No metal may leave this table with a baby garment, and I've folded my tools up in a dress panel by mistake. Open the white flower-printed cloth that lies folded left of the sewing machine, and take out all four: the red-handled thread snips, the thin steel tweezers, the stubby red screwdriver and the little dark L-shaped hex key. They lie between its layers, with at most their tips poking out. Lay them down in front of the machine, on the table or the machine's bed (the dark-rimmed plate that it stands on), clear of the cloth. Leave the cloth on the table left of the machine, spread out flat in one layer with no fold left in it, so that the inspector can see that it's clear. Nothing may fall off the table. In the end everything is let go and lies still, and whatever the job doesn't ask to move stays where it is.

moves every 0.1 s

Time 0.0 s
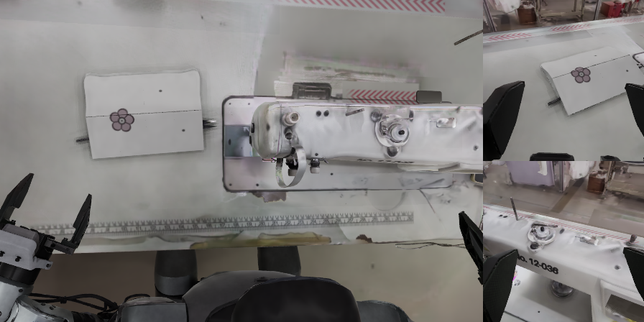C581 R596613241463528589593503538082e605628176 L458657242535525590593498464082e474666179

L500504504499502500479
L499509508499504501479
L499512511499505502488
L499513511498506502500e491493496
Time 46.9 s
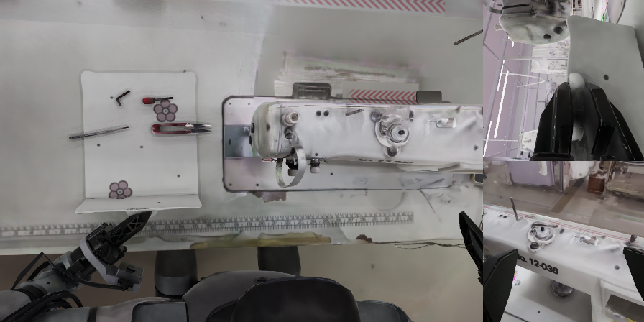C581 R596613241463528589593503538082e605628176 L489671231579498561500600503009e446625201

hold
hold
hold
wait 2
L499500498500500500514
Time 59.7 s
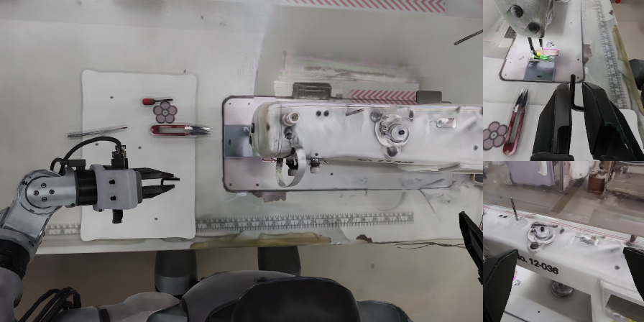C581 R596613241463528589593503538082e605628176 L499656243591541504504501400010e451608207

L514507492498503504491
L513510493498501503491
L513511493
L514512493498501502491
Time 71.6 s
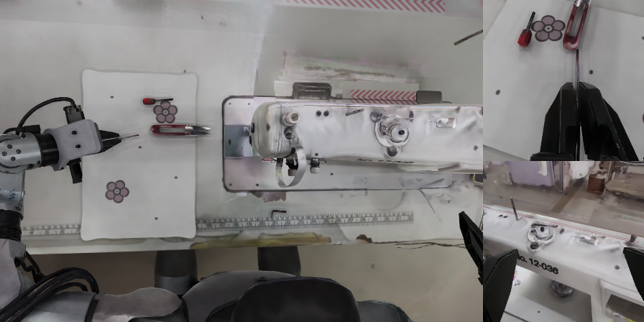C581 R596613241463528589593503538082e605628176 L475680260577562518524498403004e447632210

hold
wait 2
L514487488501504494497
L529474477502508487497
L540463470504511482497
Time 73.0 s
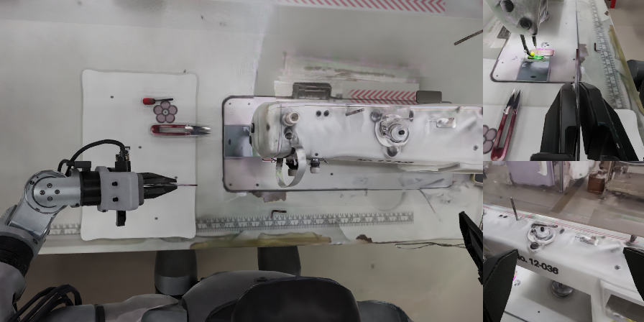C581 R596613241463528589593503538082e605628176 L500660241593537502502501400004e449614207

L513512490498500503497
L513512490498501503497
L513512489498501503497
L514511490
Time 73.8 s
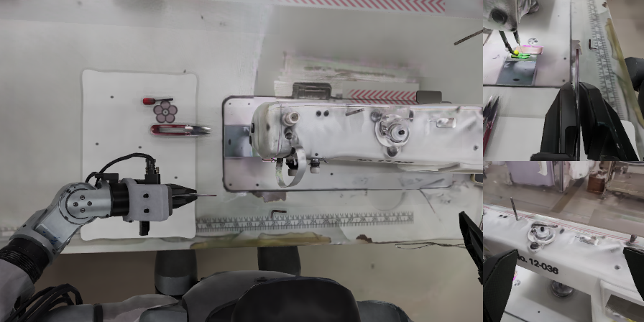C581 R596613241463528589593503538082e605628176 L508666237591541501502500400004e448616207

L514510490499501503497
L514510490499501503497
L513510490
L514510490500501502497
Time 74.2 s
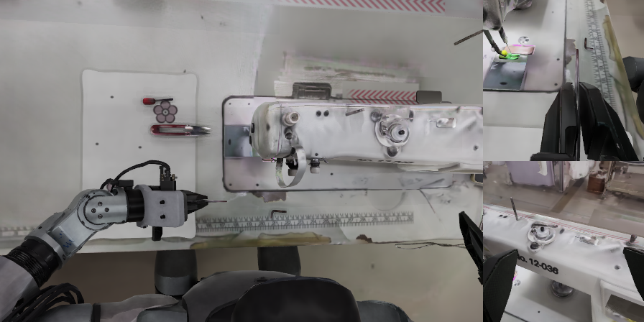C581 R596613241463528589593503538082e605628176 L512668234590543501501499400004e447619206

L514510490500501503497
L510508492
L510508491
L511508491500501502497
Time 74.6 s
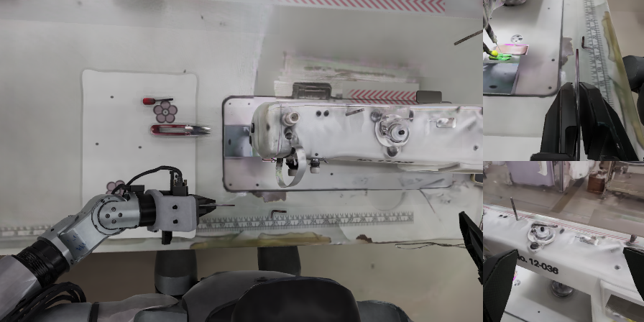C581 R596613241463528589593503538082e605628176 L516671233589545501501499400004e447623206

L514509489499502502497
L514510489499502503497
L514511488499501503497
L513511488499501503497
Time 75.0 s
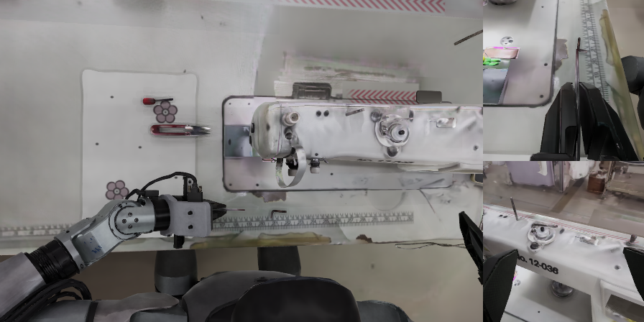C581 R596613241463528589593503538082e605628176 L521673230588547500501500400004e446629206

L513511488499502503497
L510508490
L510508490
L511509489499501502497
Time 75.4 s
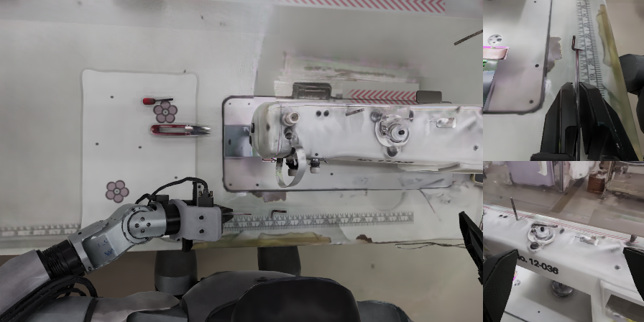C581 R596613241463528589593503538082e605628176 L524676228587549500500500400004e447635206

L514509488499501502497
L514510487499502503497
L514510487499502503497
L514510487499502503497
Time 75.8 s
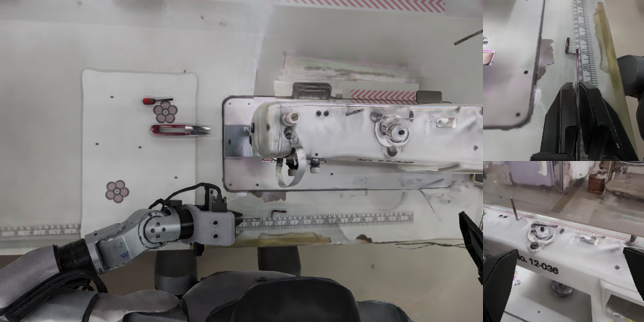C581 R596613241463528589593503538082e605628176 L529679225586552499499499400004e449641208

L514510487499502503497
L510507489
L510506489e506510508
L511507489499501502497e507511509
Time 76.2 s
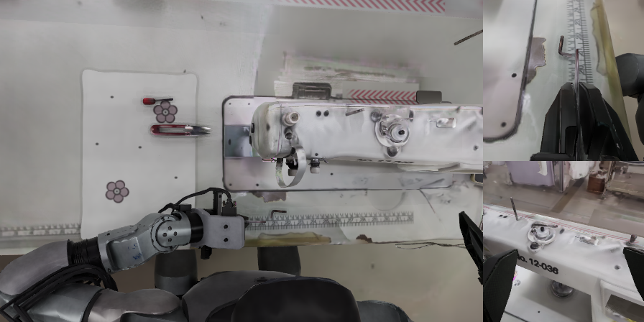C581 R596613241463528589593503538082e605628176 L532682224584554499499500400004e451646210

L515507487
L515509485498502502497
L514509486500502502497
L515508487500503502497
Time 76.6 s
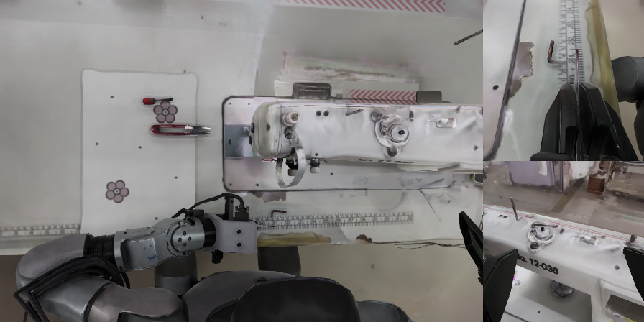C581 R596613241463528589593503538082e605628176 L537684221583556498499499400004e455652212

L514508487500502502497
L510505489
L508509492
L509511494e507506506
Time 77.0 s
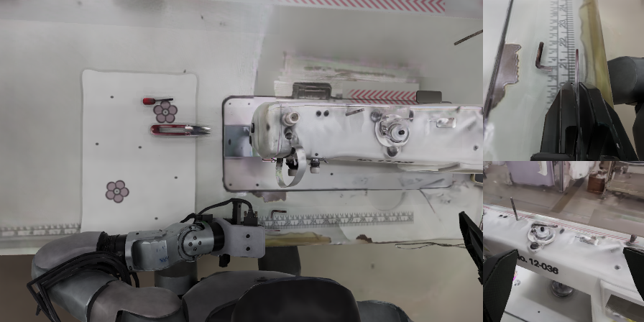C581 R596613241463528589593503538082e605628176 L540687219582557498498499400004e458656213

L510510494e507505507
L506506494500502500514
L501505493499502501514
L500503493499502501510
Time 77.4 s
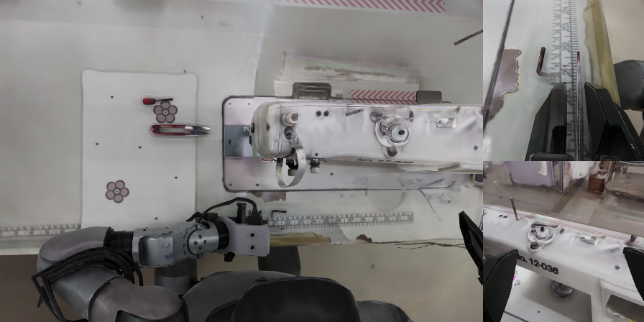C581 R596613241463528589593503538082e605628176 L542688219583556499499500400015e460657215

L500502493
L500502493
L500502493
L500502494
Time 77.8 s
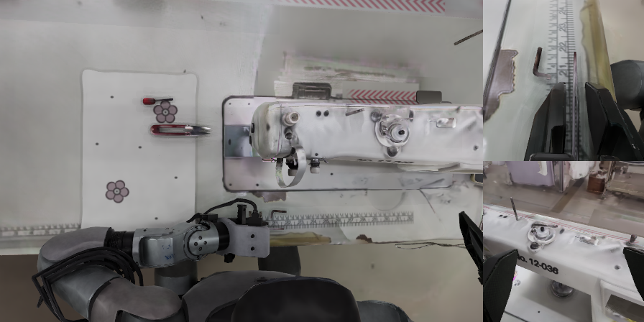C581 R596613241463528589593503538082e605628176 L542688219583556498498500400016e460657215

L481485498499501494500
L463468501499501487500
L451454507501500480514
L458443511503502472514
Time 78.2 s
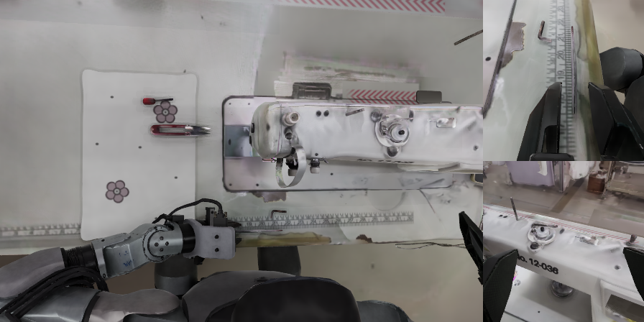C581 R596613241463528589593503538082e605628176 L527683218587550496498495400024e448639208

L458442517504501471508
L456443522505501471500
L472459518504500480500
L488477512504499488500
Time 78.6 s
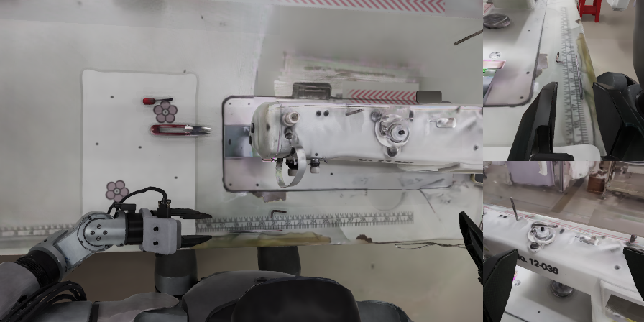C581 R596613241463528589593503538082e605628176 L514669223596528495496497400028e447623205

L499490505502499495500
L500495503
L500496502
L500497502
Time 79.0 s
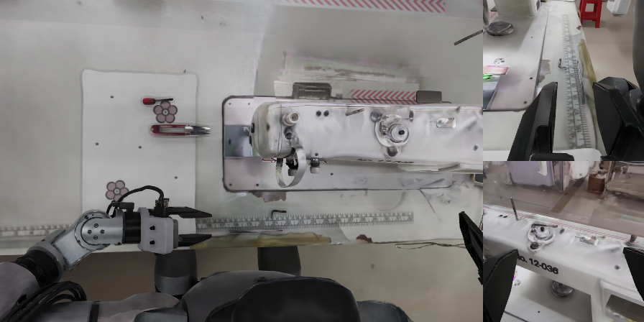C581 R596613241463528589593503538082e605628176 L514667224597524496497498400028e447623205

L500498501
hold
hold
hold
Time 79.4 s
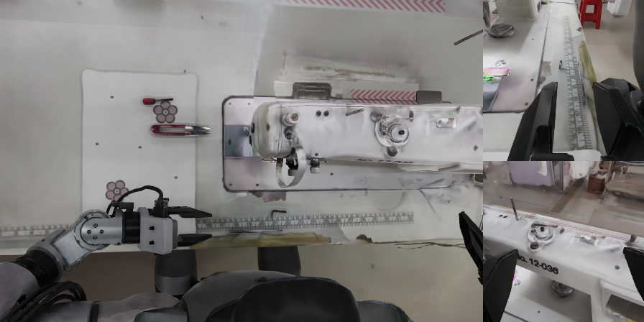C581 R596613241463528589593503538082e605628176 L514667224597523496497499400028e447624205

hold
L498503502501501502500e500501500
L494512509503503506500e500506502
L487523521506504511500e500512504
L481531535507504516500e500519507
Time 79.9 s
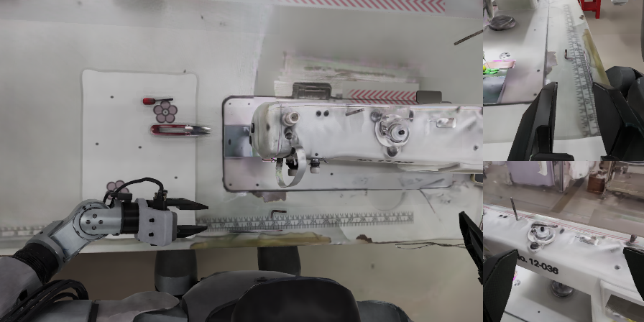C581 R596613241463528589593503538082e605628176 L512671229595531494493504400028e447626207

L474534547506502520500e501522511
L470530558504499520500e503524515
L470520564501496518500e506523520
L472509564498493514500e508521523
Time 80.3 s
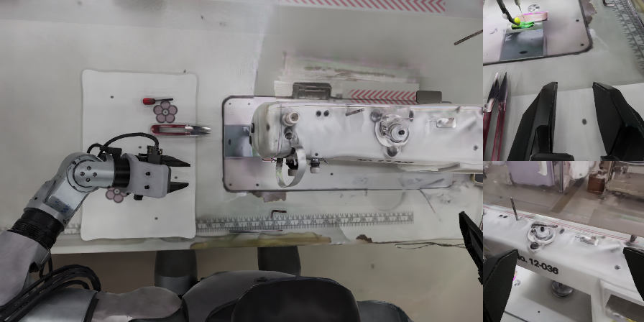C581 R596613241463528589593503538082e605628176 L504680247586550495490508401028e448634212

L476498558495491509500e509516523
L482490549493491504500e510513522
L488486538493492501500e509508519
L494488525495494499500e506505513
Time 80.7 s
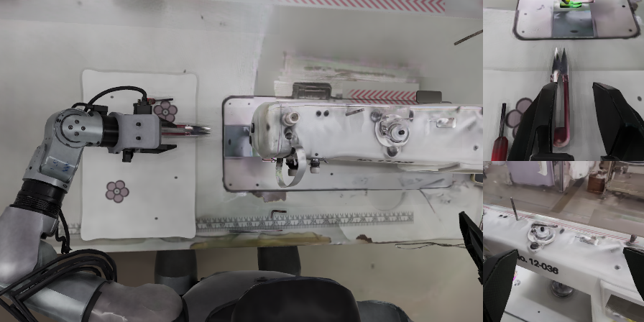C581 R596613241463528589593503538082e605628176 L499679262583555498498500400028e451639219

L497492514498497499500e503501507
L499494507
L500494505
L501495504
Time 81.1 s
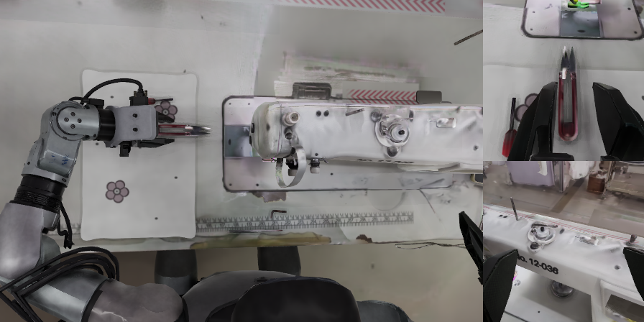C581 R596613241463528589593503538082e605628176 L498678264583555498500497400028e452639220

L501495504
L502494505
L502495504
L501497503
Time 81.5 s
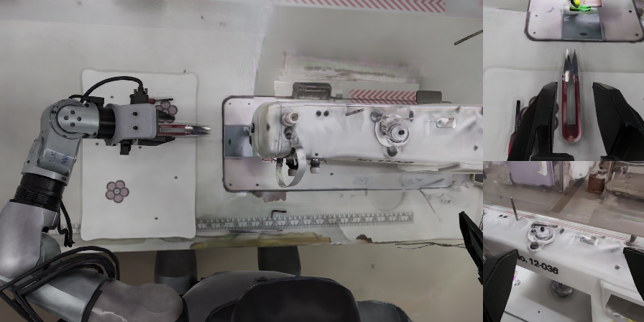C581 R596613241463528589593503538082e605628176 L498677265584555499499498400028e452639220

hold
hold
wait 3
L502505500500499500506
L502511500501499500506
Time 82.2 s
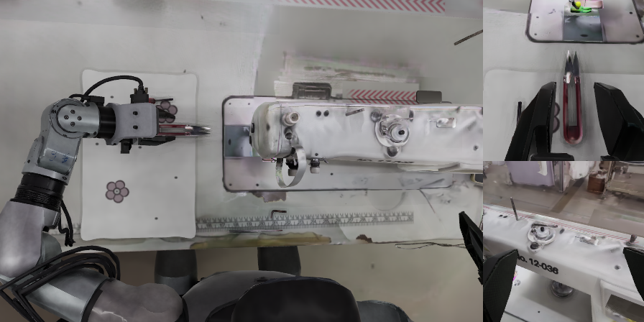C581 R596613241463528589593503538082e605628176 L499677265584554499500499400031e452640220

L503517500
L502520499
L502521499
L501521499
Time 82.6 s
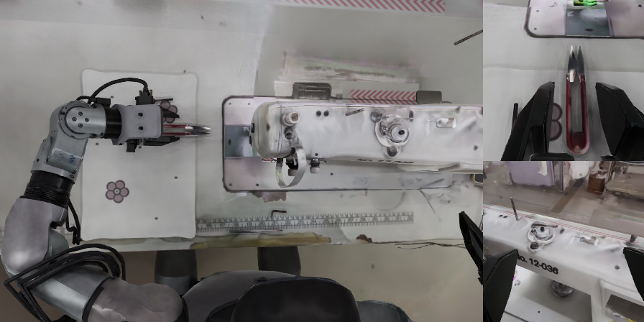C581 R596613241463528589593503538082e605628176 L500682266585553500500500400033e454643221

L501521498
L500517498
L499511498499500501467
L498506497499500501467
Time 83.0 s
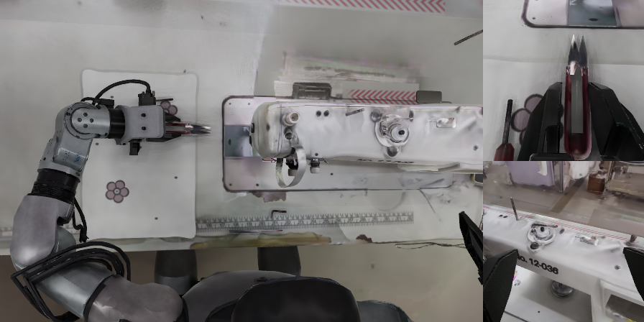C581 R596613241463528589593503538082e605628176 L501686266585553500500500400021e455645222

L499504497499500501480
L499504497499501501483
L499504497499501501483
L499504497499500501483
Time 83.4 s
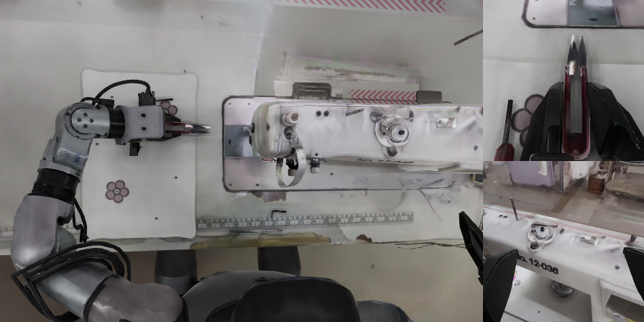C581 R596613241463528589593503538082e605628176 L501686266585553500500501400019e455644221

L501487483
L504469468
L506470472
L513477490502502496490
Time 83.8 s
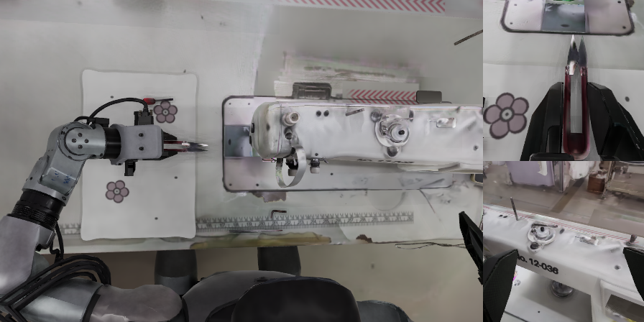C581 R596613241463528589593503538082e605628176 L500680257583556499500498400019e450637215

L509491501502501496490
L502496502
L502496503
L501496503
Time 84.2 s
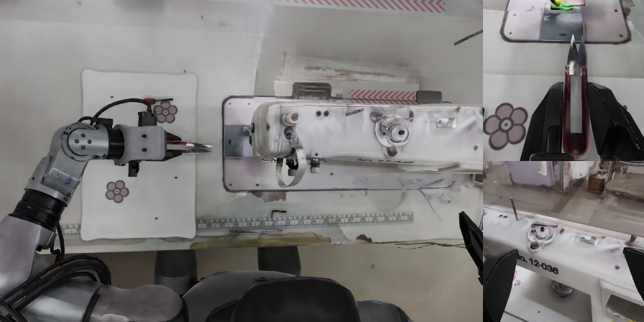C581 R596613241463528589593503538082e605628176 L501679257584555499500499400019e450637215

L501497502
L501498501
hold
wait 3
L502488483500501497490
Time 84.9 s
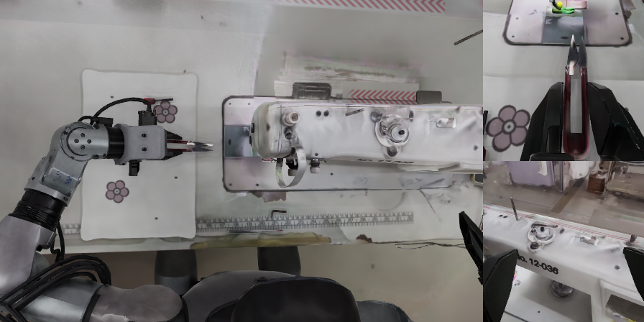C581 R596613241463528589593503538082e605628176 L501678257584554500500499400019e449635214

L505477466500502494490
L508467455501503492490
L513462454502504489490
L516473468502503492490
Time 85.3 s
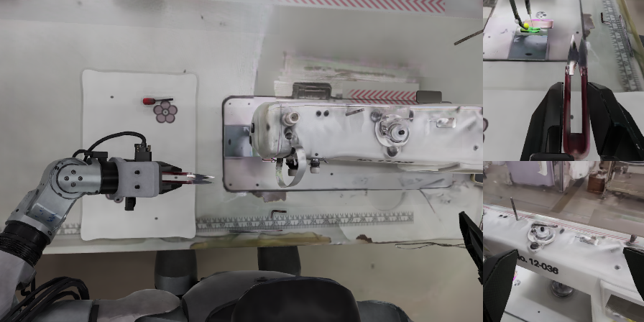C581 R596613241463528589593503538082e605628176 L502670242587549497498498400019e447623208

L519485483502502494490
L518496492501501497490
L513505494
L512510495
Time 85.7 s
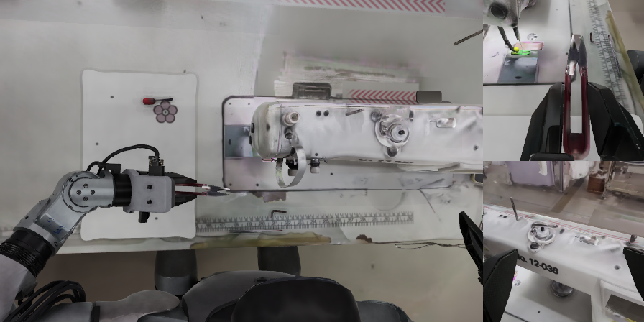C581 R596613241463528589593503538082e605628176 L508667239590544497497500400019e447621207

L513512497499500502490
L512513497499500504490
L512513496499500504490
L512514496499500504490
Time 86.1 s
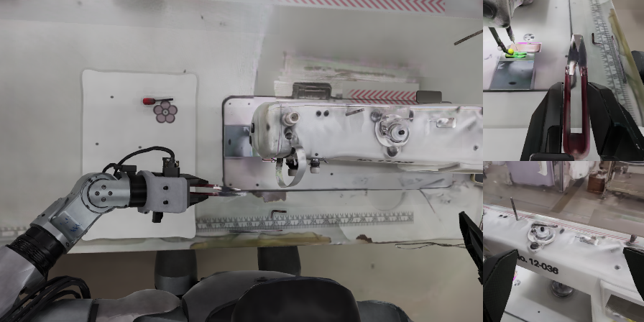C581 R596613241463528589593503538082e605628176 L512670239589545498497500400019e447625208

L512514496500500503490
L512514496499501503490
L511514496499501503490
L512514496499501503490
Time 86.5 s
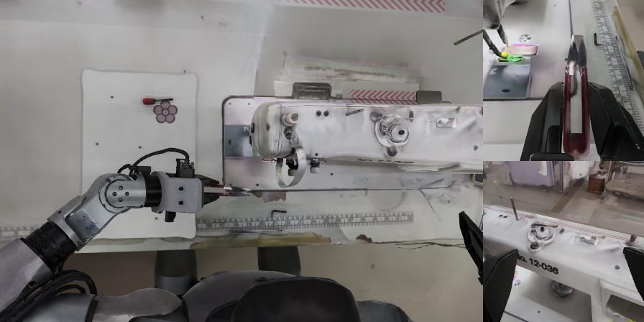C581 R596613241463528589593503538082e605628176 L517673239589546498497501400019e447631209

L512515495499500504490
L512515495499500503490
L512515495499501503490
L512514495499501503490
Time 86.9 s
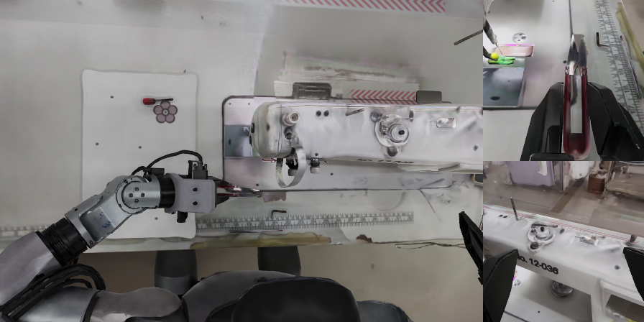C581 R596613241463528589593503538082e605628176 L522677238588548498498500400019e448637211

L512514495499501504490
L512514495499501504490
L512514495499501503490
L512514495
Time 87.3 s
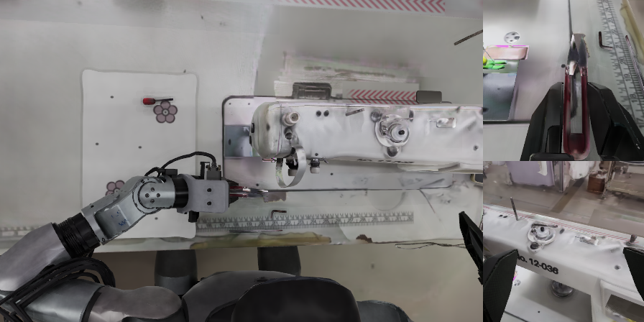C581 R596613241463528589593503538082e605628176 L527681237587550497497499400019e451643213

L512514495500501503490
L513514496500500503490
L512514496500500504490
L511515496
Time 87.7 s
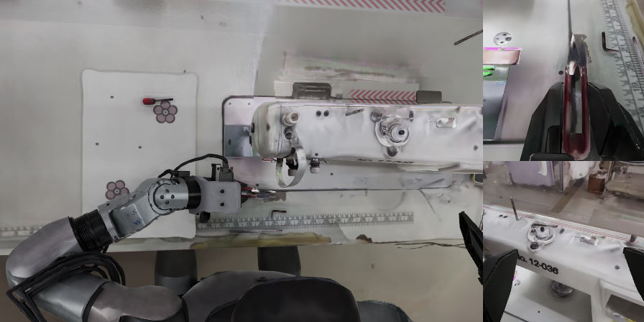C581 R596613241463528589593503538082e605628176 L531684237586551498498499400019e453647215

L509516496
L506514497
L503510498500501501515
L500506497500501501515
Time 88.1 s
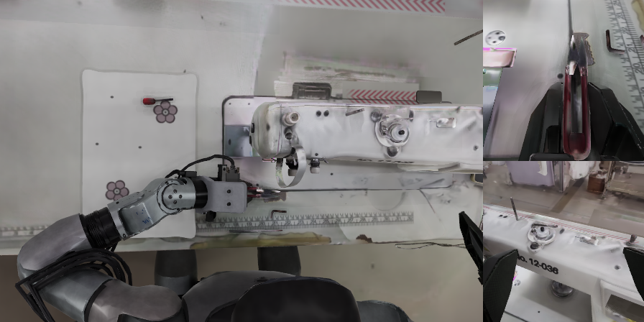C581 R596613241463528589593503538082e605628176 L534687237585552498498500400025e455651216

L499505497499501502512
L501502496
L501502495
L501502495
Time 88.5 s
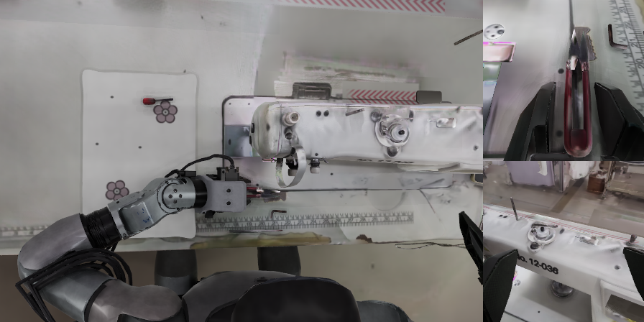C581 R596613241463528589593503538082e605628176 L534688236585553498498499400031e455650216

L501501497
L482484499500499494500
L463468501500497488500
L450455508501496486500
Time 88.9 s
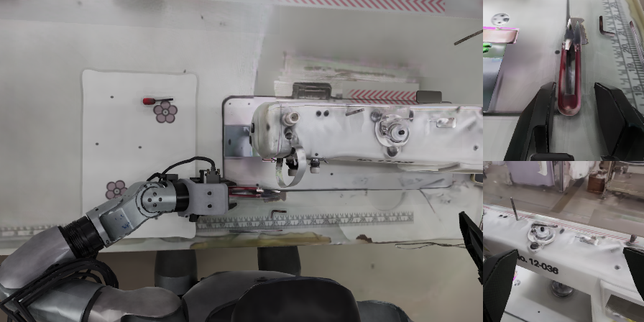C581 R596613241463528589593503538082e605628176 L525684236587549499500497400031e450643211

L453448515503497485500
L452450524503498489500
L451452529503498492500
L469467523503498495500
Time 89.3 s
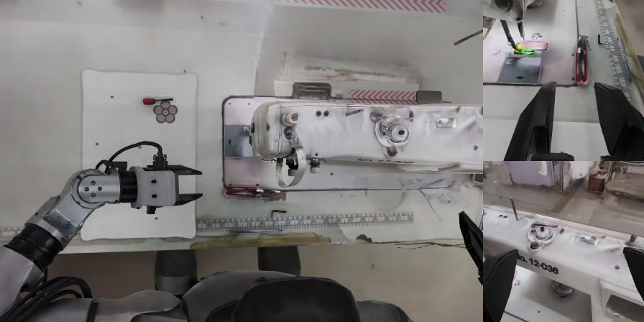C581 R596613241463528589593503538082e605628176 L508669242592540501501499400031e447627207

L485483513502498497500
L497494505
L497498503
L497499503
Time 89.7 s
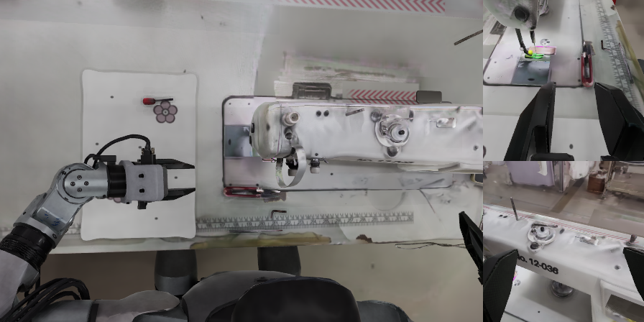C581 R596613241463528589593503538082e605628176 L507667244593538501502500400031e447625207

L498499503
L498500502
L498500501
hold
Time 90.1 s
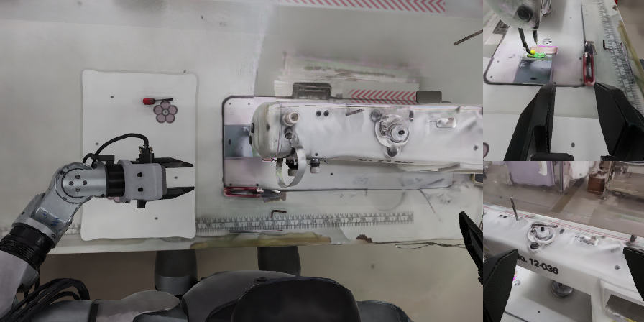C581 R596613241463528589593503538082e605628176 L506666244593538502503500400031e447625207

hold
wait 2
L499501502e500502500
L494504508502500502500e500506501
L488507517505500505500e500511503
